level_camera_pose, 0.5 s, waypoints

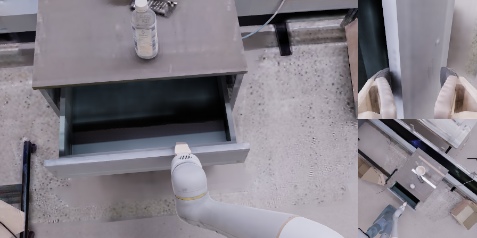R 9 1056 355, -6 79 61, 8 61 -78, 62. Camera 1708, 0 91 41, 100 0 0
R502764339494579561508561422062

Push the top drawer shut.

R503764335495579561507561421061
